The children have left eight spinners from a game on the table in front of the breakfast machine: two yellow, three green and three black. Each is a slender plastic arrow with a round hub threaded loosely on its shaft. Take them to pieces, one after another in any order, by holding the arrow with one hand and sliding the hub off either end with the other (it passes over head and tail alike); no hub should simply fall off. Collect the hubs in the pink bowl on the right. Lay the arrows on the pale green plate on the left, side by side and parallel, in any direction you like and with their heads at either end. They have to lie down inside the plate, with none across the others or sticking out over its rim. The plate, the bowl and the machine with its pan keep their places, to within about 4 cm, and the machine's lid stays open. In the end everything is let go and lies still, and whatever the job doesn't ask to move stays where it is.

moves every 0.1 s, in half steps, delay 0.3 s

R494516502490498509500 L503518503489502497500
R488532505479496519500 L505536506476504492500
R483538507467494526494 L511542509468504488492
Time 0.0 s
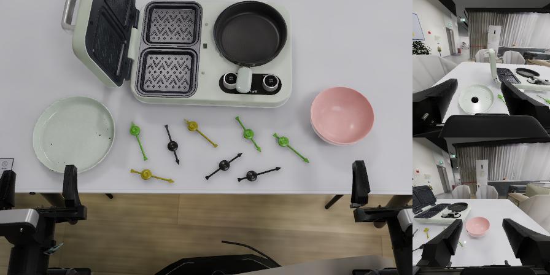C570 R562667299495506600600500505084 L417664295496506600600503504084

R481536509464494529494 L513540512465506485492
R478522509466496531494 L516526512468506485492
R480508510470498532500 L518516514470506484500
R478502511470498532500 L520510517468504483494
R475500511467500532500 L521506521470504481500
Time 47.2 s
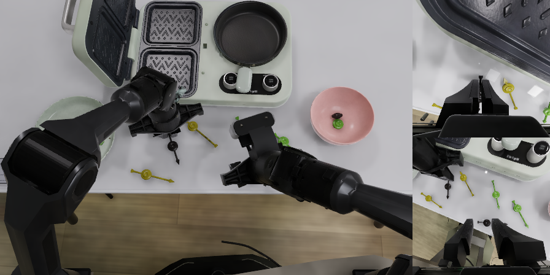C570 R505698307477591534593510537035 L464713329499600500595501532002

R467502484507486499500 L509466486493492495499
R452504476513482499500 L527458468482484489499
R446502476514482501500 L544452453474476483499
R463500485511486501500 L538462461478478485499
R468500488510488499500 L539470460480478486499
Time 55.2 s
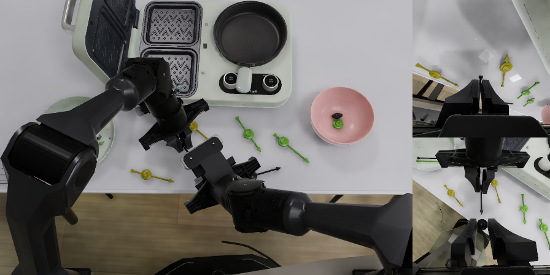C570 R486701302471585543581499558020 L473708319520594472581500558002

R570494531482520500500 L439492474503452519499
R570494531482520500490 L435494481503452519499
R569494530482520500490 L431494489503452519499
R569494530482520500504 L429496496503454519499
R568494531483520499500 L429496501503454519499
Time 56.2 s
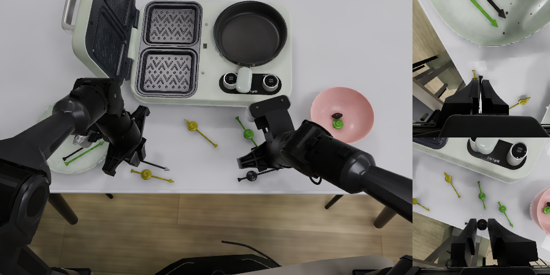C570 R515698314484595528595507532020 L448705311511597480535515593002

R565492534484524500490 L426500513506454516499
R565496534484524500504 L426500513506454516499
R565502531483524499500 L426498513506454516499
R566506529485524498490 L426498513506454516499
R566508527485524498490 L426500513508454515499
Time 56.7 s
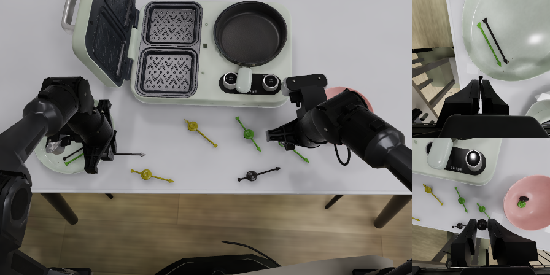C570 R530694321489597522598508516020 L434703314506599486502514599002

R569510527485524498504 L426500513509454516499
R568516525482524497500 L426506513510454515499
R562520522483524496490 L428510513509458513499
R540518515487518498490 L447512510506470510499
R525530510490514501504 L461522508507478507499
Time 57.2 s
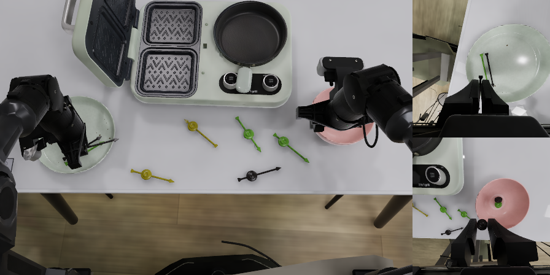C570 R547694328496599514600504497020 L419702317501600492466508594002

R517538507492512499500 L471530507507480507499
R514542506492510499490 L474534507504482507499
R511538506494510500490 L477534504502484506499
R507528505497508500504 L483528502501490504499
R504524502499506501500 L487526501501496504499
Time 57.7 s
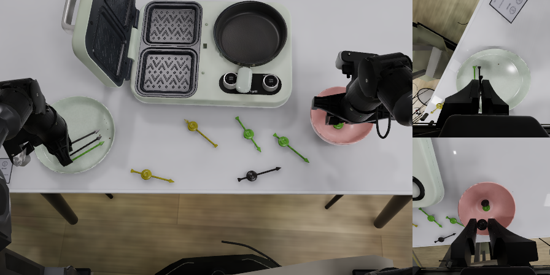C570 R553698330499600508599502489020 L412703318498600496450503587002

R503526500499504501490 L491524502
R501530499 L493526501
R500530500499504501504 L493526501
R500530500 L494528500
R500526500499504501490 L494524500
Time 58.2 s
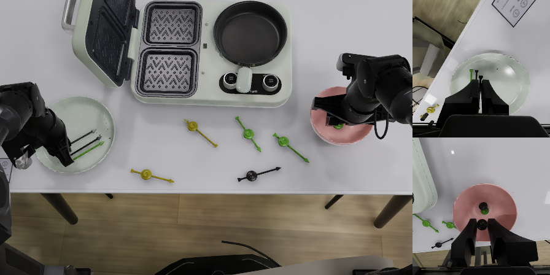C570 R554701330499600507599502486020 L410706319497600497445501584002

R500520500 L494520500
R501516499497504500504 L494516500
R500514497497504500514 L494514500
R500512497499504501512 L494514500
R500512497497504503508 L496512498
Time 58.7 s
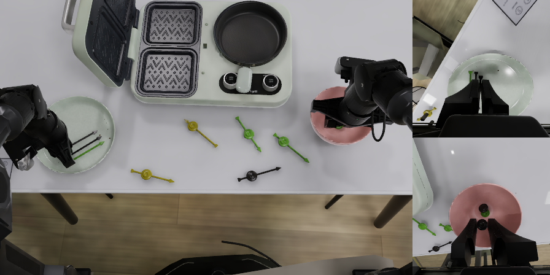C570 R554704330499600507599502486020 L410708319497600497445501583002

R499510499 L497506500
R499506499
hold
L501500501500500500514
L501500501500500500510
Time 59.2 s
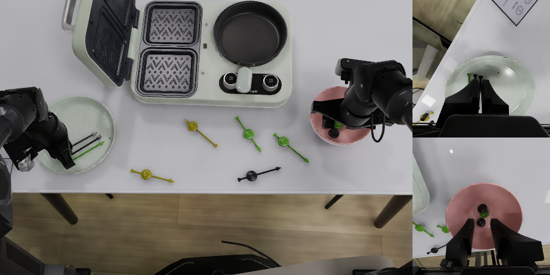C570 R554706330500600506599501485031 L409710319496600497445501584002

L501500501500500500505
hold
hold
hold
hold
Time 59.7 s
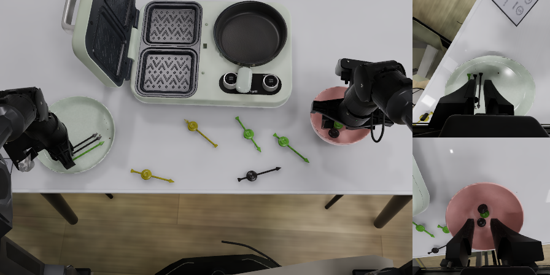C570 R554706330499600506599502484031 L409710319496600496445501584012

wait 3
R500472500501498499500 L504474499499506499500
R500442500501496499500 L507450496499510496500
R480422499507484502500 L529444485496522493500
R459416496512470505500 L551448476495532488500
R463442495510474505500 L545466479495524488500
R445466495512472505500 L556478479494526487500
R429482496514470506500 L569486479494530484500
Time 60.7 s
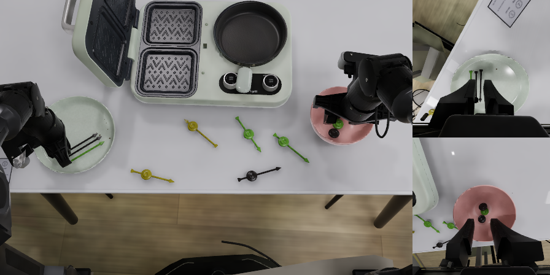C570 R553699331498600509599503487031 L411705318497600496451502587012

R415488495518464505500 L585486481494536481500
R408490499521462506500 L590486484494538481500
R406492500524462506505 L591486488494538481504
R408494499524464506505 L591484494496536480500
R409500497525464504500 L589484498496536480505
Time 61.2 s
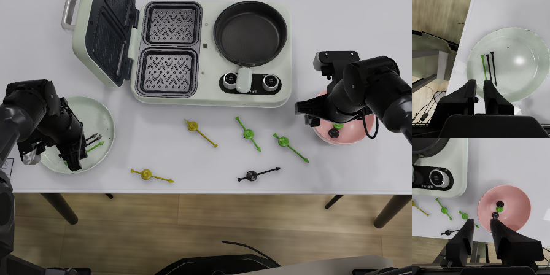C570 R539694329492598516599507511031 L424702315504600493474508596012

R411506496527464503500 L588486497496536480500
R440502502521474503500 L561492494494526484500
R449508505520478501500 L557492492495522486500
R451514506520478501500 L556492493495522486500
R451518506520478501500 L557492495495522486500
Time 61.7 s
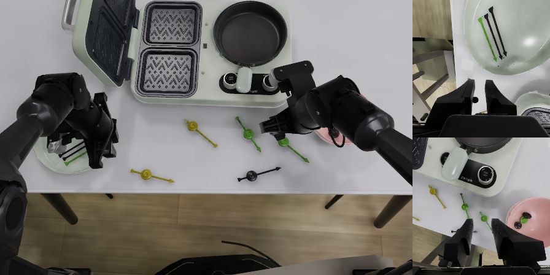C570 R523696327484596524594507533035 L439699316512599491497510599017

R460512506517484501500 L544494493495516488500
R465508509514486501500 L539492492495514488505
R468508509514488501500 L536492492495512488505
R470508508513488502500 L536492492495512488500
R471506507513490502500 L535492491496510490500
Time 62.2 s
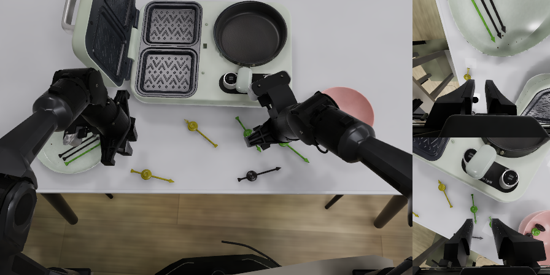C570 R516700326481594530589503545035 L448699317516598489512510599020

R473504508513490502500 L533492492496510490500
R473502508514490504500 L530492492496508490500
R474502510514490504500 L530490492495508491500
R475502508511490503500 L527490492495508491500
R478498509511492503500 L523492490495506491500
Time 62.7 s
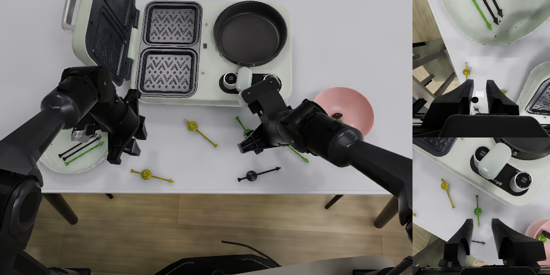C570 R513702325481593532587501550035 L452699317519597488519509598022

R484494509508494503500 L518492490496502493500
R487492509508496503500 L515492490495500494500
R487490509507496505500 L513492491495500494500
R487490509507496505500 L513492491495500494500
R487490509507496505500 L513492491495500494500
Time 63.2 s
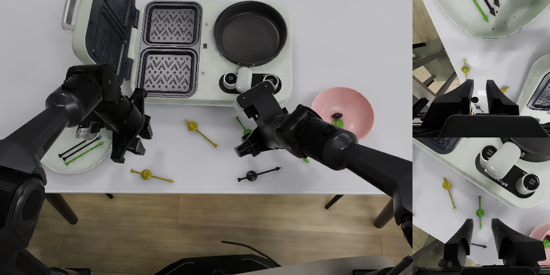C570 R511704325480592534585500552035 L454699317520597487523509597022

R488492508505498503500 L509494492
R491494505 L506496495
R494494505 L503498497
R497496503
R497496503
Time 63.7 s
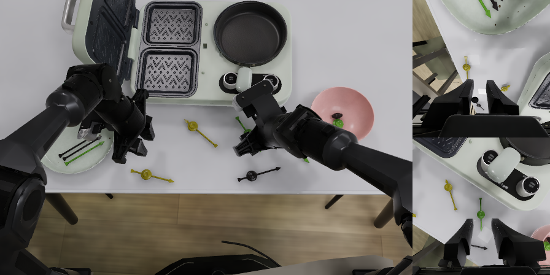C570 R510703326478591535585500553035 L455698316522596485523510597022

R498496504
R498498504
hold
hold
hold
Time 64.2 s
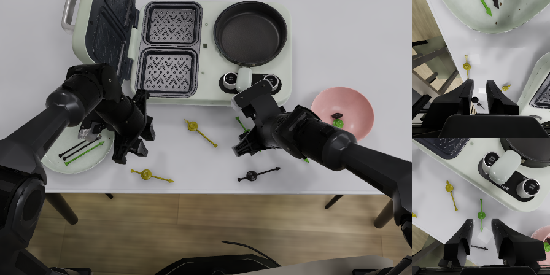C570 R509703326478591536584499554035 L456698316522596484523510597022

hold
R492524509
R483546520
R485554519
R489550512
R495530507
R499516501
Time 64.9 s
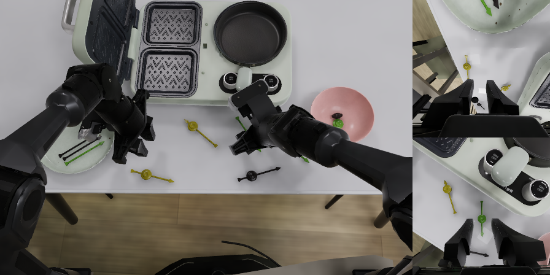C570 R508708328478591536584499554035 L456698316522596484523510597022

R501506499
R504504496
R504502496
R504502496
R505502493
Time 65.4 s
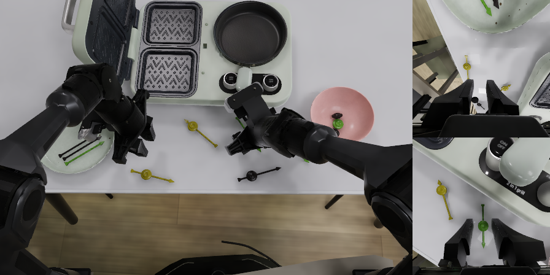C570 R506713330477590536584500553035 L456698316522596484523510597022

R505502493
R504502496
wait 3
R501498499501500501477
R501498499500500500477
R500498500500500500488
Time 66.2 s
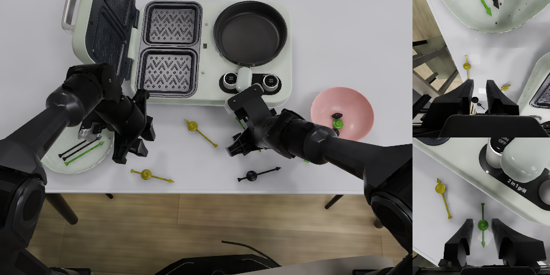C570 R507713329478591536584499554035 L456698316522596484523510597022

R500498500500500500494
R500498500500500500494
R500498500500500500494
R499482499500498500504 L520498501502506496500
R496468496500494500500 L541496501502512493500
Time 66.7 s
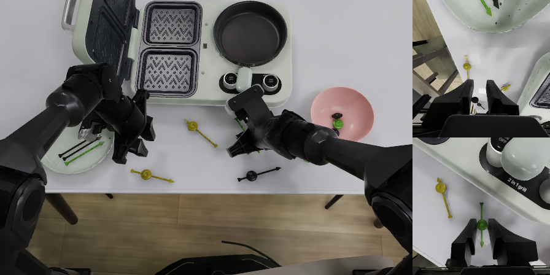C570 R507713329478591536584500554019 L456698316522596484523510597022

R484462482500482500500 L561496502502518490500
R468460470500470500500 L568498501502520490500
R459466459501462501500 L568498501502522490500
R450472453501460501500 L568496501502522490500
R465484467501472501500 L545498500501514492500
R468488467500476503500 L541498501501512492505
